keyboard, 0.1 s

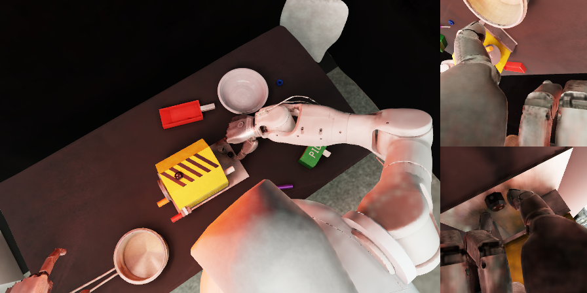R 35 1018 263, -20 91 -35, 84 -2 -54, 30, tips -53 -73 197, -50 -112 198, -28 -77 96, -8 -81 89, 10 -88 81. L -365 816 -101, 27 94 21, -62 0 78, 98, tips -67 38 195, -71 155 195, -29 79 95, -10 81 92, 9 87 81. Camera 1038, 0 96 27, 100 0 0

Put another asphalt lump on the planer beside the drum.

R> f1 s1 z2
